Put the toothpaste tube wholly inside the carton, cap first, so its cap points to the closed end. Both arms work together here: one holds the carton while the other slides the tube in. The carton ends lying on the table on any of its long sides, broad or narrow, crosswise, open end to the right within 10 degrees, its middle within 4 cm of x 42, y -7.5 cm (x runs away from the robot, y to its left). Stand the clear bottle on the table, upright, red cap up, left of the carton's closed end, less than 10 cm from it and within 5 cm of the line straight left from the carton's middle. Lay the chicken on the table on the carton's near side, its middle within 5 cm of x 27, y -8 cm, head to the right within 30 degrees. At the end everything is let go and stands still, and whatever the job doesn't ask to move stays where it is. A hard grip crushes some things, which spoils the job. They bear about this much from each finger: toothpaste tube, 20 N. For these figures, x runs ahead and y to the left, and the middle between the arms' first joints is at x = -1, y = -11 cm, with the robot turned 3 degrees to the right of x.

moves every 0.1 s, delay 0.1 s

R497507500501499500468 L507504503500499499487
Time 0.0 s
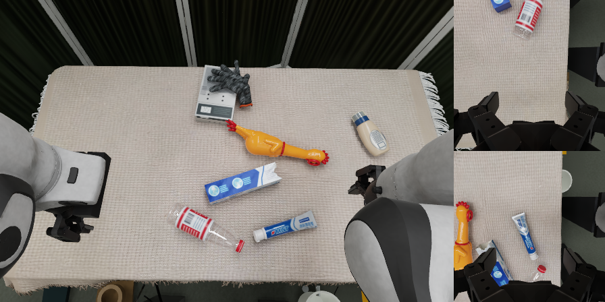C569 R563639270498600498493497400085e557552153 L438637276501600500496500400085e431553157

R494514501503497501468 L514508505500498498487
R487532502503494501472 L531519512500496495490
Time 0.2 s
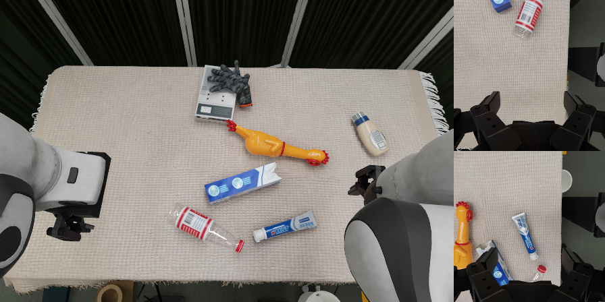C569 R563640270498600498493498400072e557552153 L438637276502600500496500400073e431553157

R479549501502491502481 L546530517499494492500
R471567499500487503491 L561541522499492490500
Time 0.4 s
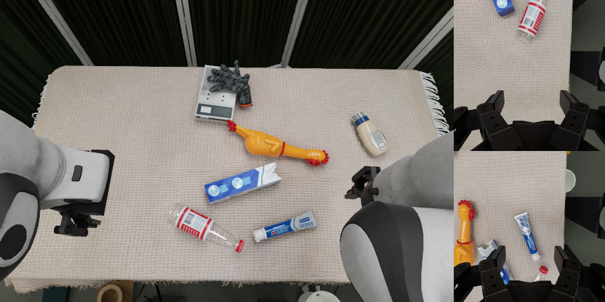C569 R562643271498600500495500400058e557552154 L441638277504600501497501400072e431552159

R467578499499485505500 L569549525498491489500
R465583500499484505500 L573552526498490489500
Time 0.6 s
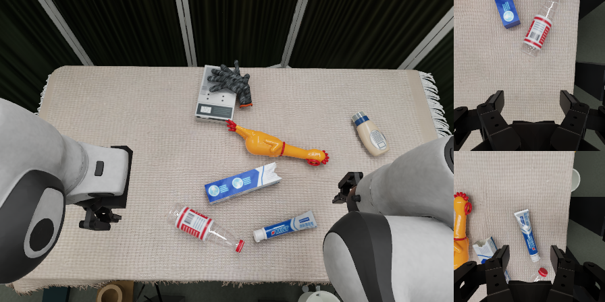C569 R558651271497600501501501400053e559551157 L450643281510599502501502400072e431550164

R465585501498484505500 L573552527498489489500
R466584501498485505500 L573552528498489489500
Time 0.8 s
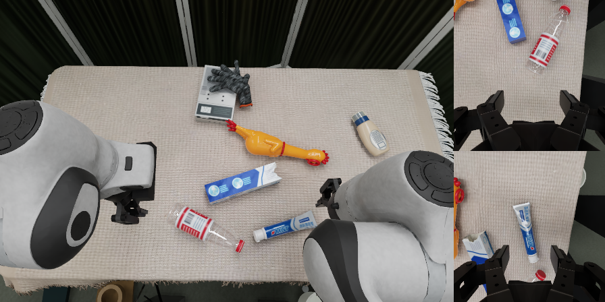C569 R553662271495600501509501400053e560549163 L461650284516599503505502400072e431548171

R467583501498485505500 L573551529499489488500
R472578502497487504500 L573551530499489488500
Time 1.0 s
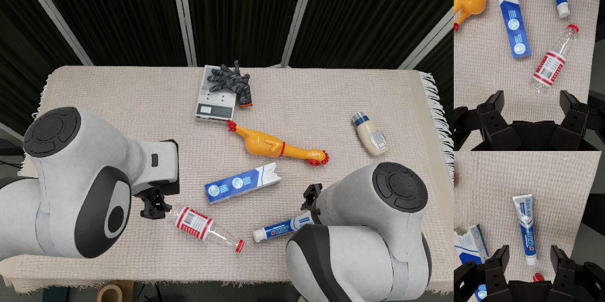C569 R547676271492600500518502402053e560545176 L474658288523597505511502401072e433545183

R478574501497489503500 L574550532499489488500
R487560502498492502500 L575550533500489489500
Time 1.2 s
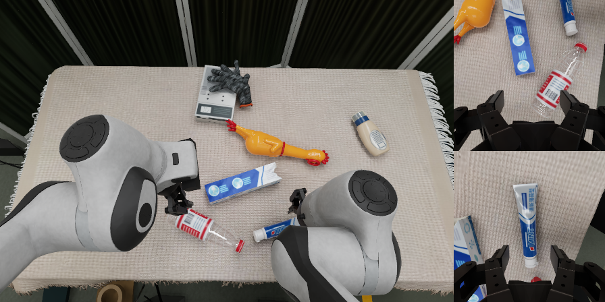C569 R542686271490600499523501403053e559544188 L484665292529595507517502401072e436544192

R494549502498495501500 L576551535500490489500
R499531504499497500500 L574552535501491489500
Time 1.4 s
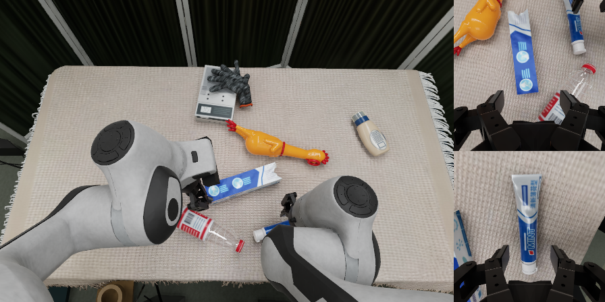C569 R541694271490599498526500404053e557545197 L495671295535593509523501403072e440545203

R500518505 L572553535501491489500
R500509505 L560551531502493492500
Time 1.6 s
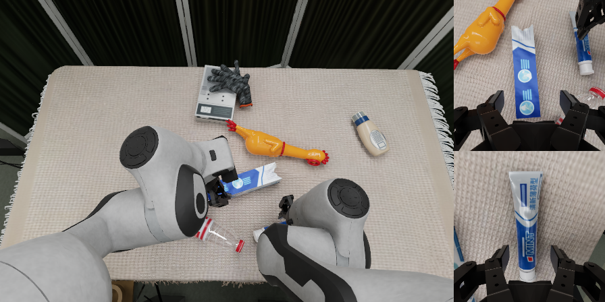C569 R541697271490599497527500404053e556545202 L505677299540591512528500404072e445547212

R499505504 L549549528502494494500
R499504503 L532543521501497496500
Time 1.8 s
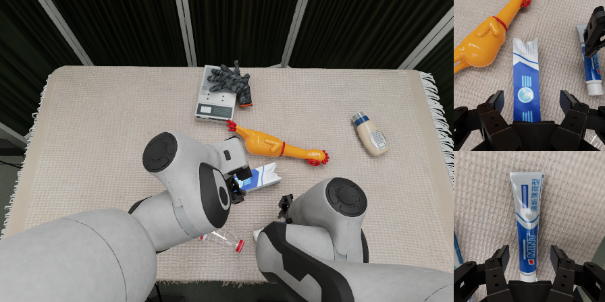C569 R541697271490599497527500404053e556546203 L513684302543589513531500405072e450551221

R499504502 L519537516501498498500
R500504501 L509525512
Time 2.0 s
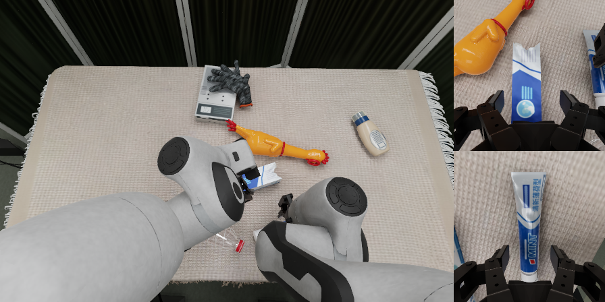C569 R541697272490599497527500404053e556546204 L516689303544589514532499405072e454554227

R500504501 L505515510
R500503501 L504507509
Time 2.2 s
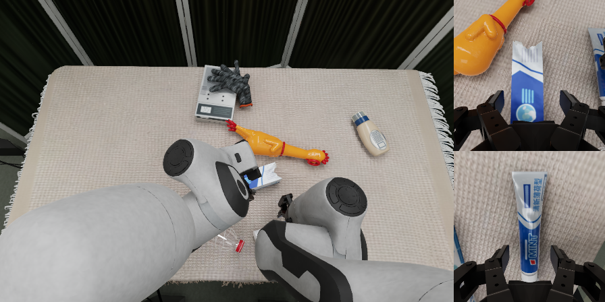C569 R541698272490599497528500404053e555546204 L517692304544589514532499405072e455555229

L503503508
L503502506
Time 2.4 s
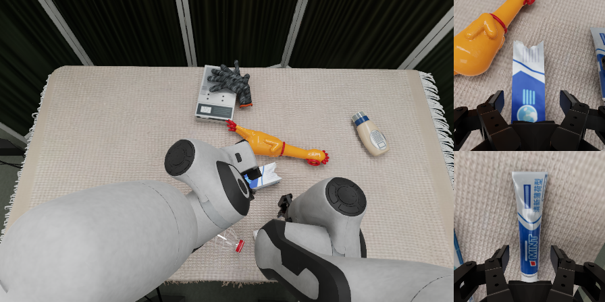C569 R541699272490599497528500404053e555546205 L517692304544589514532499405072e455556230

L502503505
L502503504
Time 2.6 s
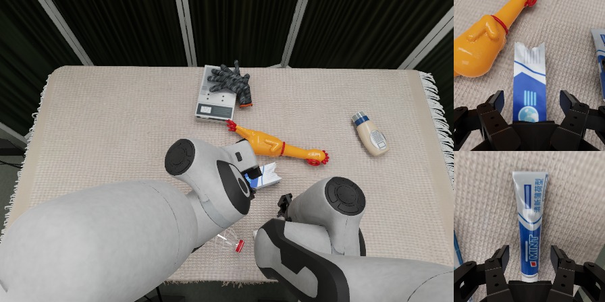C569 R541699272490599497528500404053e555546205 L517692305544589515532500405072e455556230

L501503503
L501502502
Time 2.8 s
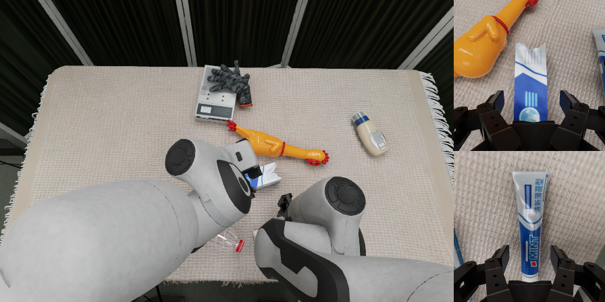C569 R541699272490599497528500404053e555546205 L517693305544589515532500405072e455556231

hold
hold
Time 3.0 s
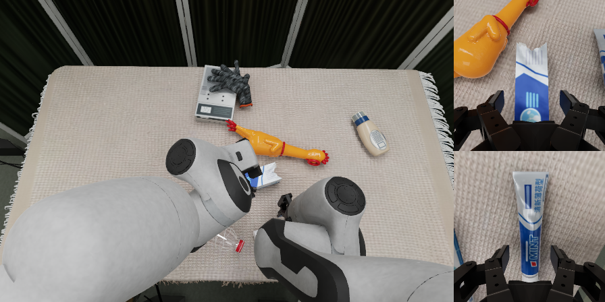C569 R541699272490599497528500404053e555546205 L518693306544589515532500405072e455557231

hold
hold
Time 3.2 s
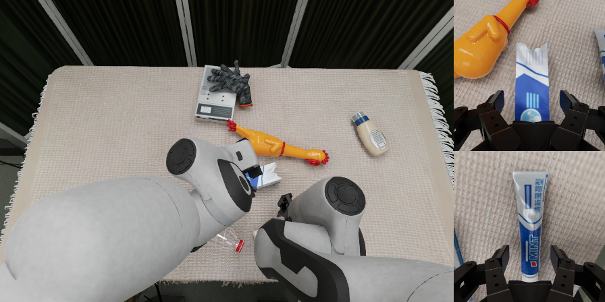C569 R541699272490599497528500404053e555546205 L518693306544589515532500405072e455557232

hold
R500509499 L500506499500501500500
R501519500 L500512500
R501529499 L500525500
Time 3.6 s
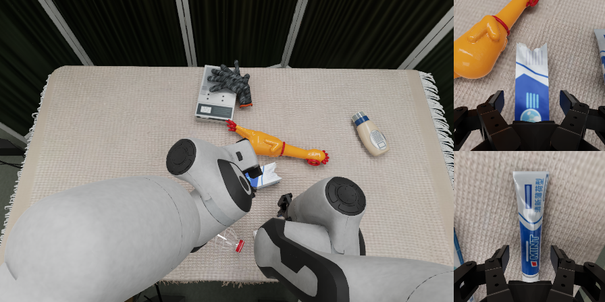C569 R541699272489599498527501404053e555546206 L518693306544588515532500405072e456557232

R501536499 L501536501500501500500
R500530499 L501538502
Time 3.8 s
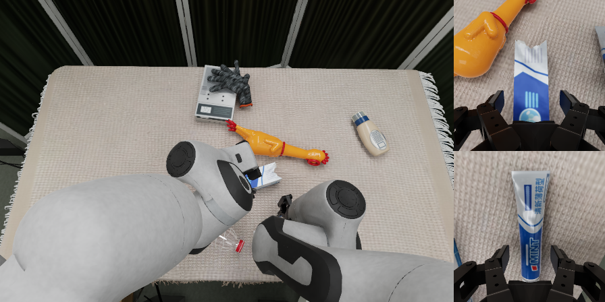C569 R541703272489599498527501404053e553547211 L517697305544588515532500405072e456559235

R498521501 L502535503
R497512503 L502523504
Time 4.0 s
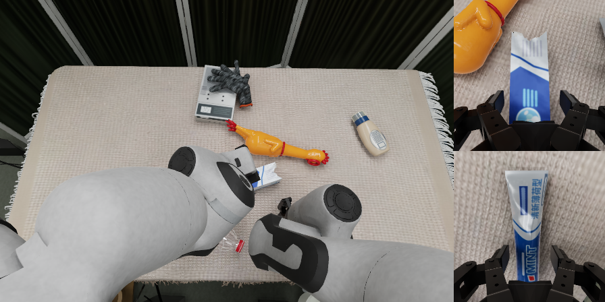C569 R542707271490599497527500404053e551549215 L517703304544589514531500405072e457562239

R497505504 L503512505
R497502503500499500479 L502504505500501500460
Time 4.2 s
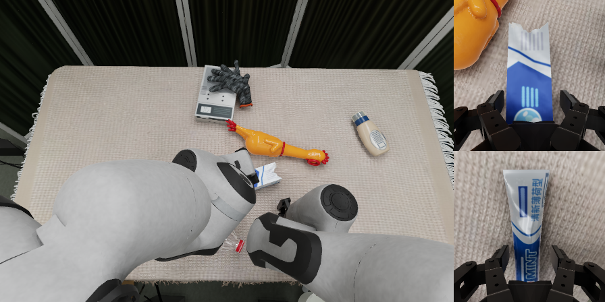C569 R542708272490599497527500404053e551550217 L517706305544589514531499405072e458564241

R498501502500499500479 L502499504501501500460
R499501500500500500483 L501499503501501500460
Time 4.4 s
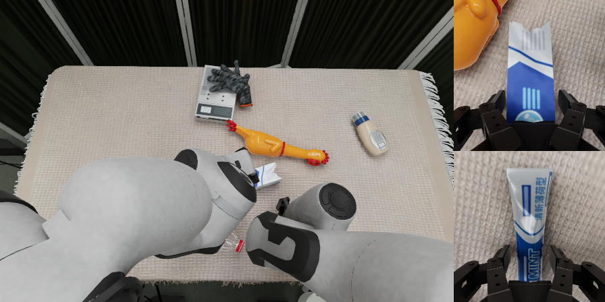C569 R541708272490599497528500404040e551550217 L518706305544589514531499405059e458564242

R501502500499500500492 L500499502500501500460
R501501499 L500500501500500500460
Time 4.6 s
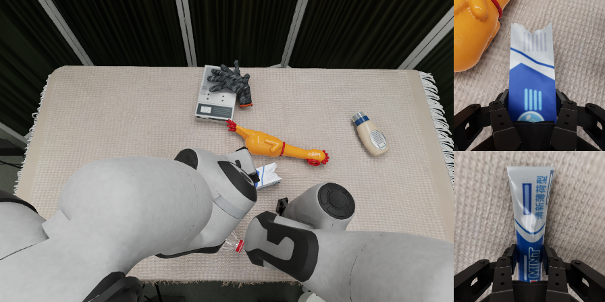C569 R541708272490599497528500404033e550550217 L518706306544588514531500405052e458564242

R502501499 L500500500500500500460
R502501499 L499492500500500500460
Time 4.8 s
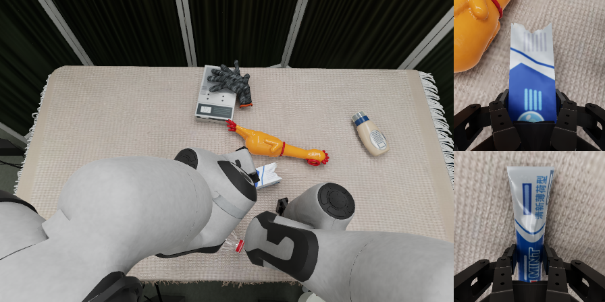C569 R541708272490599497528500404033e550550217 L518706306544588514531500405052e458564242

R502501499 L498484500
R501501499 L484471495500505500490
